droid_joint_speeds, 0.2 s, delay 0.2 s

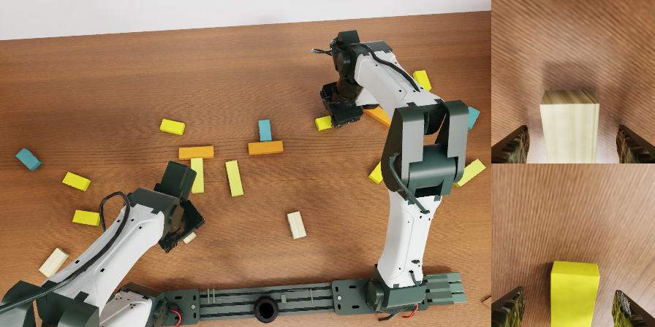R joints 4 132 103 -62 0 81, 439 -213 26, 1 0 -100, -97 -23 -1, 57. L joints -20 79 33 -44 0 -55, 171 183 16, 0 -1 -100, 58 -82 1, 58. Camera 54 31 787, 33 -1 -94, -6 -100 -1

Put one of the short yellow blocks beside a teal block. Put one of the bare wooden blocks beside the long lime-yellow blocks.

[0.00, 0.04, 0.02, -0.01, -0.02, 0.00, 0.38, 0.00, -0.01, -0.01, 0.01, 0.00, 0.00, 0.38]
